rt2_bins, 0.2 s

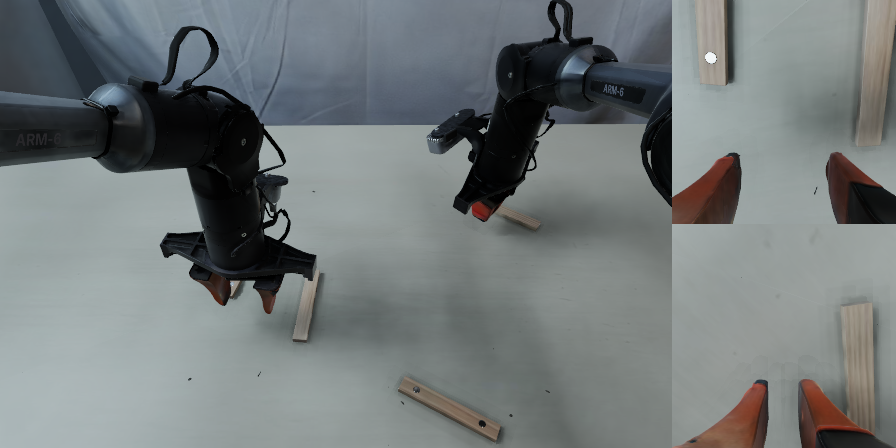R 465 -213 44, 8 -1 -100, 69 -72 7, 12. L 298 105 63, -4 2 -100, -19 -98 -2, 44. Camera -12 -2 497, 70 1 -71, 0 -100 -1

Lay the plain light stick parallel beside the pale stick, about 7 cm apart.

0 138 118 132 128 126 138 141 128 128 128 128 128 128 142
